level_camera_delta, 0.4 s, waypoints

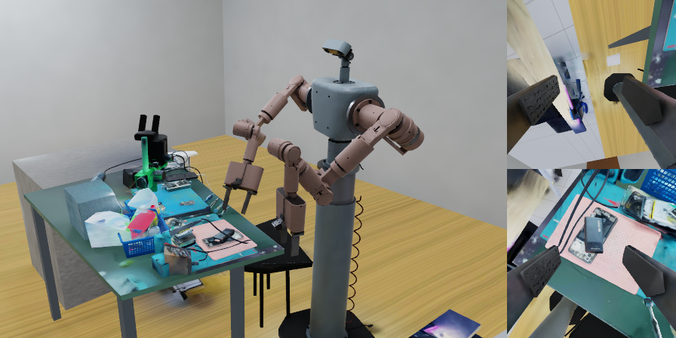R -77 756 1611, -27 83 -49, -86 1 50, 82. L 119 754 1318, 0 100 1, -34 -1 94, 82. Camera 873, 0 34 94, 100 0 0

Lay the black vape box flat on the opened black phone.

R510487524500499502501 L500500500
